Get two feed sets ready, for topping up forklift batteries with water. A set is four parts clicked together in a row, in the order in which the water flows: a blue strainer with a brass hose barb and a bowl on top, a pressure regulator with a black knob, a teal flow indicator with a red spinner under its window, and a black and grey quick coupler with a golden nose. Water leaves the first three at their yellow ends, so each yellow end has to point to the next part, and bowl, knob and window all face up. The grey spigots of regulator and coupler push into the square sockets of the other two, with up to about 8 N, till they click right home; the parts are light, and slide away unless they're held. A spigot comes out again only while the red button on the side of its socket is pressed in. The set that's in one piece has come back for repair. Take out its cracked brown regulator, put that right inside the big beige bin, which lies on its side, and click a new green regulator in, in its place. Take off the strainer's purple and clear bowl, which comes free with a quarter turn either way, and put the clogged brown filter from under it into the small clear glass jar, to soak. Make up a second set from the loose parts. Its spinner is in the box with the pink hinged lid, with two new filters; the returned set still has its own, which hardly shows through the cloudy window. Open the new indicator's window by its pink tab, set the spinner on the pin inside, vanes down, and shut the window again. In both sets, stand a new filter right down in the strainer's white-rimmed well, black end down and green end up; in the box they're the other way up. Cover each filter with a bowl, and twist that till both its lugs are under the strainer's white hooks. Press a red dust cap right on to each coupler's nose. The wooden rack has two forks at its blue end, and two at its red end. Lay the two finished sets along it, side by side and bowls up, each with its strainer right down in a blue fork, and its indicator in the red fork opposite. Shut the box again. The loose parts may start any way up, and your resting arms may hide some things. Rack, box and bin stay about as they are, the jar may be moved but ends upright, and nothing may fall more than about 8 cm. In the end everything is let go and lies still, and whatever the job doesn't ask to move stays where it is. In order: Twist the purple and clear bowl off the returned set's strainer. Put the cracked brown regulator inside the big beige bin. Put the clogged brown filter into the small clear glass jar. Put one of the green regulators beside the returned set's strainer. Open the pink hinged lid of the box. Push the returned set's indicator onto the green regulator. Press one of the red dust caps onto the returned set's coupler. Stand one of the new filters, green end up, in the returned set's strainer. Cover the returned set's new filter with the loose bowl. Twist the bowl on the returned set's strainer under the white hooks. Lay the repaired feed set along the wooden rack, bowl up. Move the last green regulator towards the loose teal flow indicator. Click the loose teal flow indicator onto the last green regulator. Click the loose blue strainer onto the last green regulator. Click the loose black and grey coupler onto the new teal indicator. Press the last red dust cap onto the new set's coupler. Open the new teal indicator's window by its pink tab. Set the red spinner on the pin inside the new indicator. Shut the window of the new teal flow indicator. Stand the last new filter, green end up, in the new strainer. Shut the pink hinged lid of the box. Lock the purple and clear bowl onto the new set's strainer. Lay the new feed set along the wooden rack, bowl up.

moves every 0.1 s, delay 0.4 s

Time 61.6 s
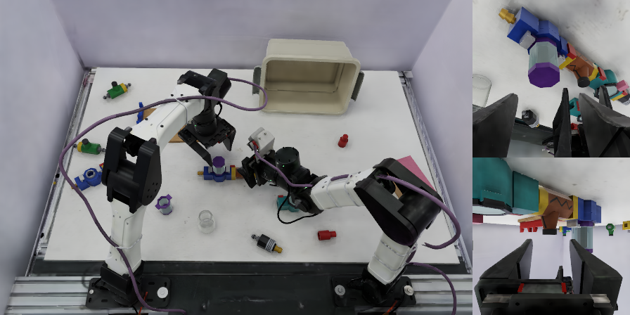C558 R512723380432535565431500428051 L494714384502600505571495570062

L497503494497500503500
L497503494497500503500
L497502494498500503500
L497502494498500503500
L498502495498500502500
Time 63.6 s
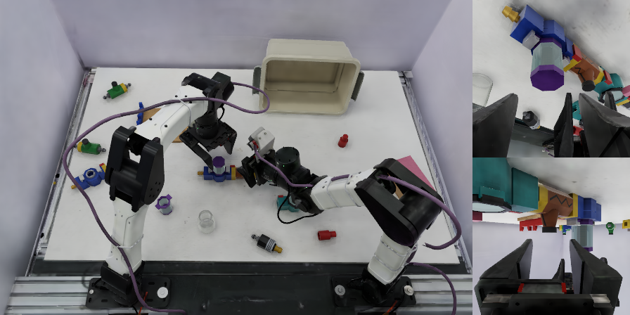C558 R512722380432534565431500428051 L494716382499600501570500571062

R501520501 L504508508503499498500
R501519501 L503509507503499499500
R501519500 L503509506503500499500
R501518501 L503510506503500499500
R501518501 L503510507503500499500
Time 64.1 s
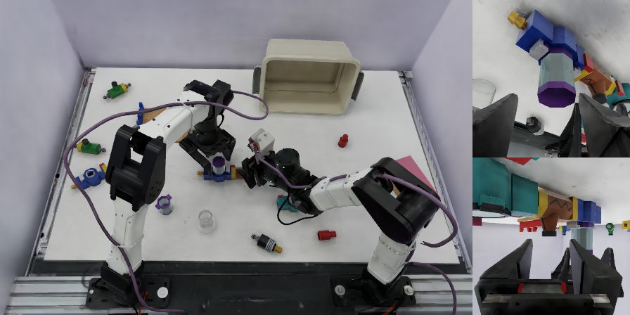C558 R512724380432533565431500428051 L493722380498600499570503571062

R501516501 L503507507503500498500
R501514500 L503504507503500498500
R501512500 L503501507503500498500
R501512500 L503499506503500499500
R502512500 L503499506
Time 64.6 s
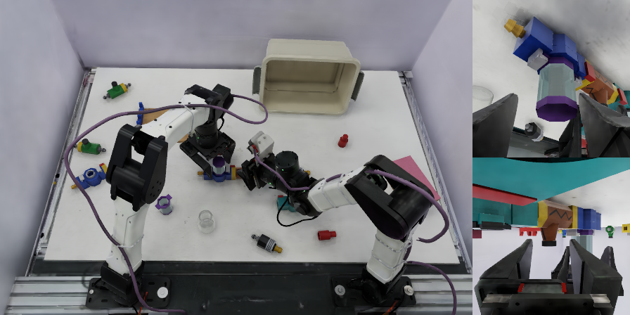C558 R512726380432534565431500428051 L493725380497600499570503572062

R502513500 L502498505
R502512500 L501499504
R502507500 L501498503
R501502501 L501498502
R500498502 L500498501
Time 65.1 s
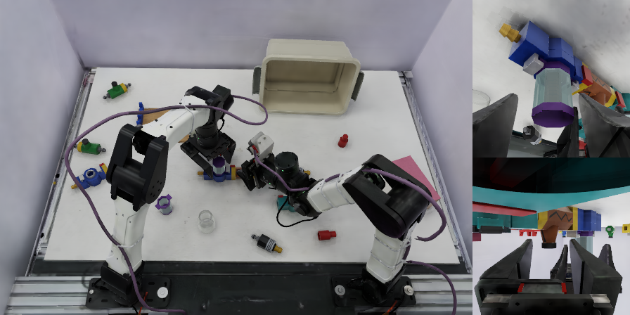C558 R512727380432533565431500428051 L493726381498600500570501572062

R500498501 L501498501
L501498501
L501498501
L501498501
L501498501
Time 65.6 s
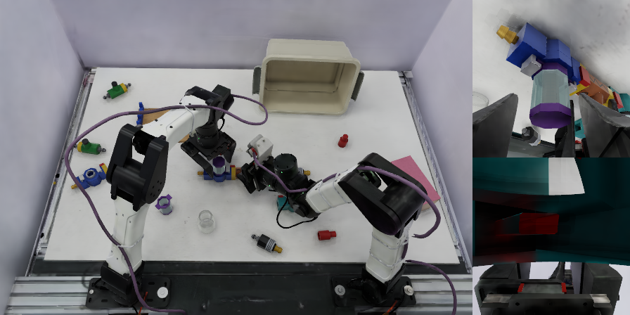C558 R512730380432535564431499427051 L493726382498600501570501572062

L501498501
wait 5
R500499501500501500460 L500500499499500500460
R500499501500501500460 L500500499499500500460
R500499501500501500461 L500500499500500500460
R500501500499500500478 L500501500500500499467
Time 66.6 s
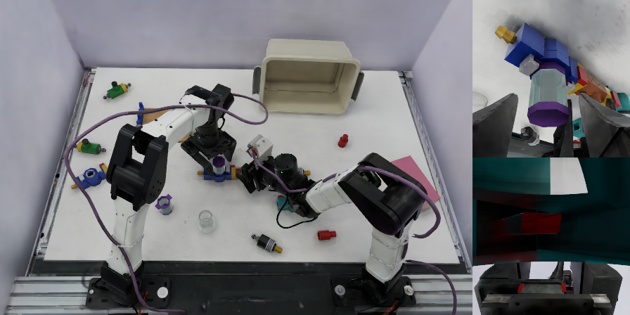C558 R512730380432535564432500427051 L494726382498600502570500572062

R500501500499500500478 L500501500500500499467
R500501500499500500478 L500501499499500500467
L499501498499515500490
L499501498499531500490
L500501499499544500490
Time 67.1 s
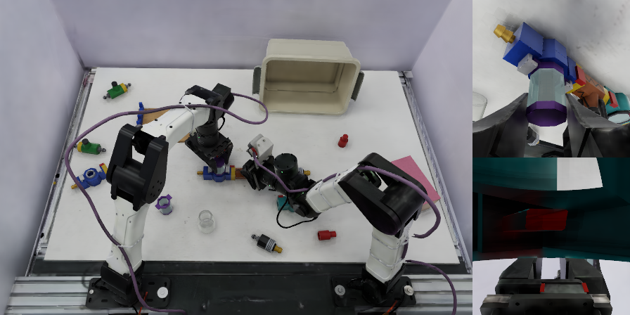C558 R512730380432535565431500428023 L494726382498600502570500572034

L500501499499552500490
L500501497499557500490
L500501496499559500490
L500501495499560500490
L500501496499560501490
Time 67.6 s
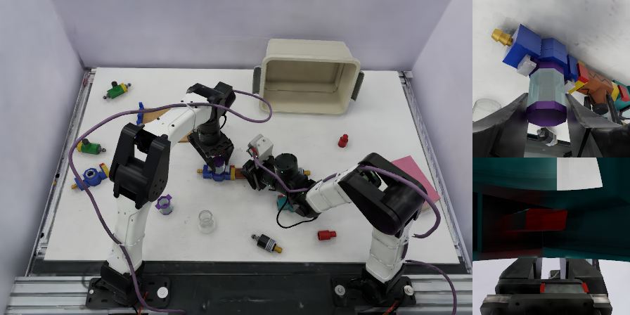C558 R512730380432535565431500427023 L494726383499600502584500554034

L499501497499560501490
L500501498499560500490
L500501498499559500490
L500501498499559500490
L500501499499544500490
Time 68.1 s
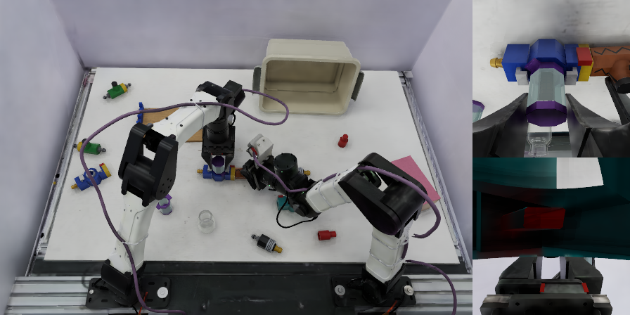C558 R512730380432535565431500428023 L496726383500600503599500485034

L500501499499529500490
L499501499498516500490
L499501499498509500490
L500501498499506500490
L500501499499504500490
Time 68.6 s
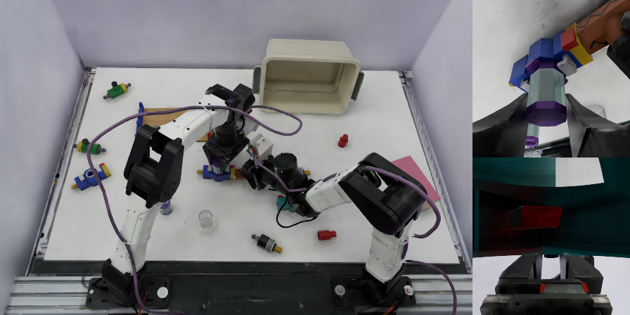C558 R512730380432535565431500428023 L497726381501600502575501434034

L501501499499503500490
L501501498
hold
hold
hold
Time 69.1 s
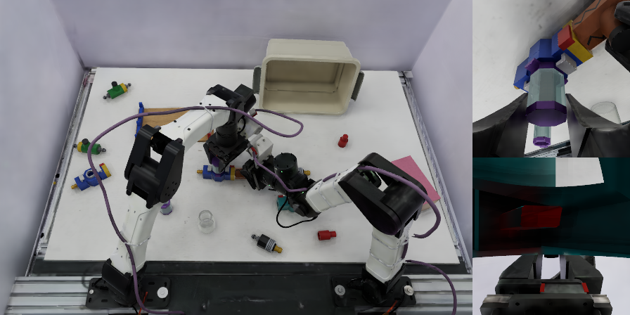C558 R512730380432535565431500428023 L497726382501600502570501428034

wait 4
R500500499500500500520
R500500499500500500520
R500500499500500500519
R501498501
R501497502
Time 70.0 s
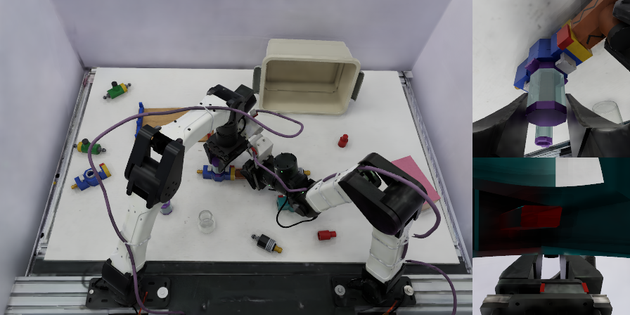C558 R512730380432535565431500428023 L497726381501600502569501428034

R500498502
R500498501
R502482499501499500500 L500491500
R505466498501499498500 L499481500
R511461495500494492500 L499471500
R515460493500489486500 L499464500
R520470491498484481500 L497459500
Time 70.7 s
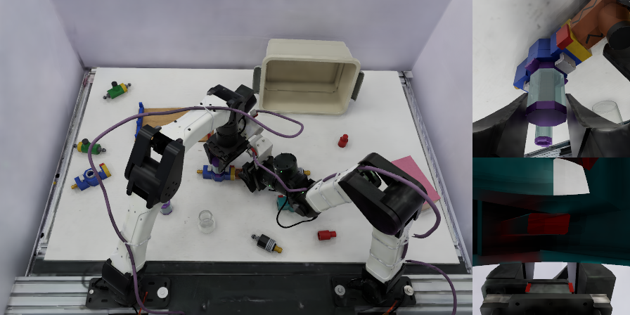C558 R512730380432536564431500427042 L497726381501600502569501428034

R525486485495481477500 L495459499501500501490
R527499481493480477500 L480466497500502501490
R525503479492480479500 L465473496500503501490
R523501480493480481500 L453478495499505502490
R520499484494480484500 L445476498502505500490
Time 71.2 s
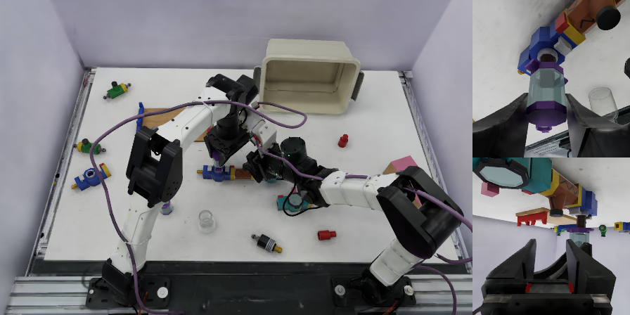C558 R516715379430540559438506422042 L498716382501600502569500428034

R518497487495480487500 L444473502505506498490
R516497489495480488500 L445476502506507497490
R508504493494479490500 L448483504507508497490
R500511496493478491500 L449490505507509497490
R495521499492478492500 L450495505507509497490
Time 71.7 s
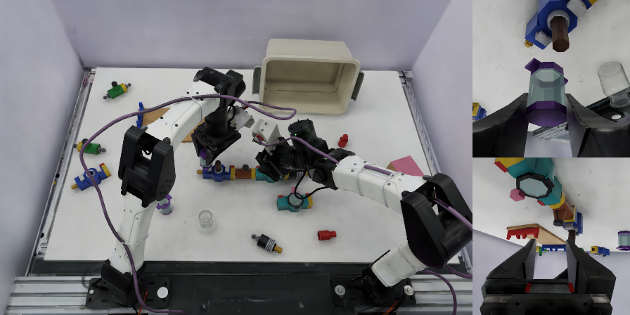C558 R525714375431559542456511411042 L487712379498600495567498426034

R492528499490478493500 L451499506508509497490
R489526500491478495500 L453501507509509497490
R485522503491478497500 L454504507509509497490
R487522501493482499500 L458510509509509497490
R491523497494485500500 L463514509509508498490
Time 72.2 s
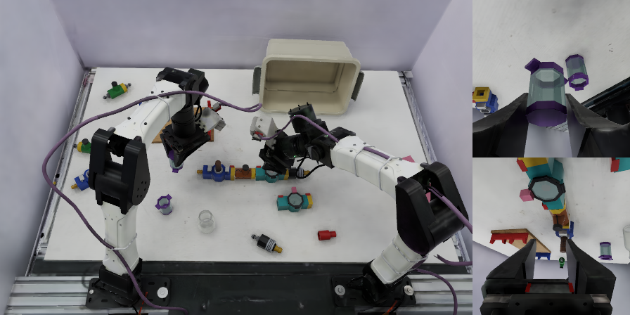C558 R526717377431569522479509403042 L465712376499600493562495422034

R495522494494489500500 L470515509509508498490
R496518495495491500500 L476512510509507498490
R496511497497493501500 L483502511510506498490
R498505497498495501500 L487500512510504499490
R499501496498496502500 L491500510509503499490
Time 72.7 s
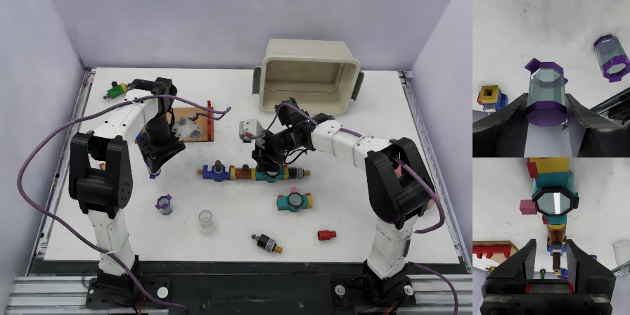C558 R522725380431573506495503400042 L451719374500600492558494418034

R499500496498496502500 L492502508508502499490
R499500496498497501500 L491502506507502499490
R499501497498497501500 L491501506507501499490
R499501497497498501500 L491501506507501499490
R500501498 L492501506507501499490
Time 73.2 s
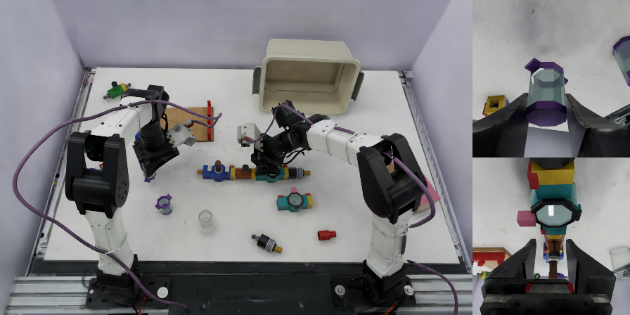C558 R522728380432573502500502400042 L448725375501600494553495415034

R501502498 L492501506506501499490
R501501498 L492498506506500499490
L493496506506500500490
L493495505505500500490
L493495504505500500490
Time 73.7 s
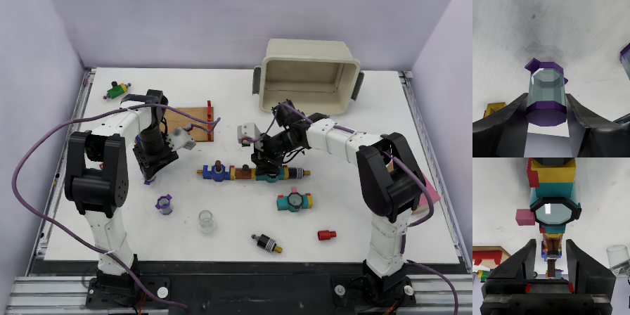C558 R521728379431572499502500400042 L447728375501600495552495415034

L493495504505500500490
L493495504505500500490
L494494503504500500490
L496492504504500500490
L498493503503500500490
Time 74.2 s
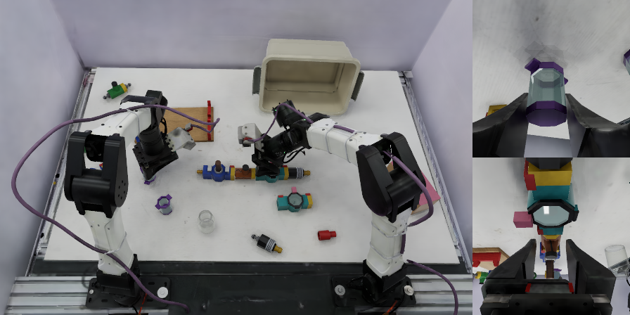C558 R522728379431572498502499400042 L446729376501600496552496415034

L499496502
hold
hold
hold
R499500500501500500522
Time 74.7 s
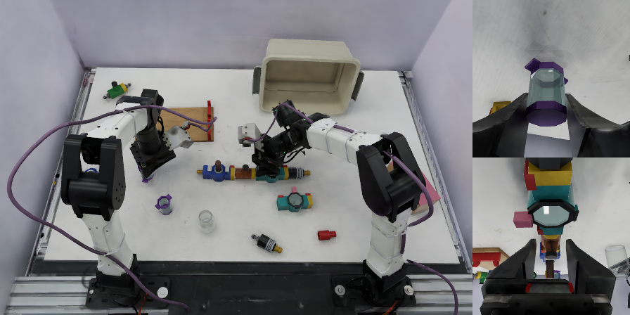C558 R522728379431572498502499400042 L445727376502600500552499414034

R499500500501500500522
R500500501501500500515
hold
hold
hold
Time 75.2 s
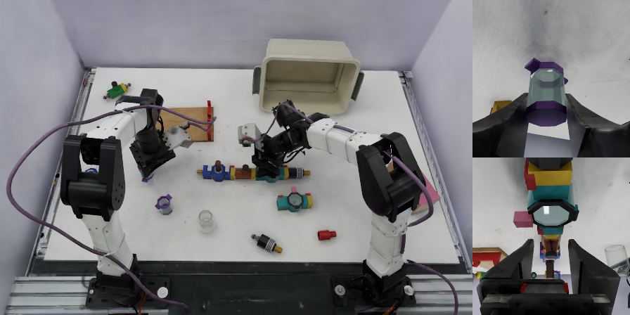C558 R522728379431572498502499400063 L445727377502600500552499414034

hold
R500506500
R500510500
R500514498
R501515497
R502516498
R502516498
R502516498
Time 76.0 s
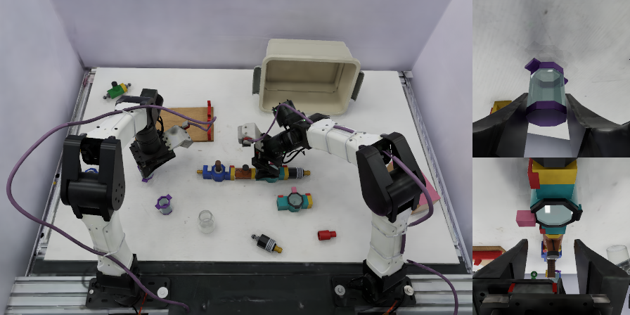C558 R521729379430571499502501400063 L445727377502600500552499414034

R502517497
R502515497
R502512497
R502509497
R502508498
